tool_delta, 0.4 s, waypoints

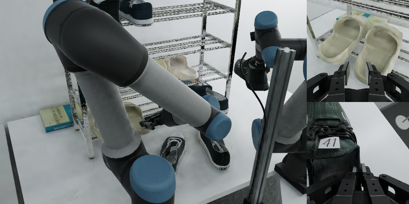R 469 513 1195, 29 83 47, 96 -26 -14, 5. L -22 633 977, -71 51 49, 55 -3 83, 27. Camera 787, 0 49 87, 100 0 0

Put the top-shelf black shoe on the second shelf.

R500500500500500500495 L582575422491470494501
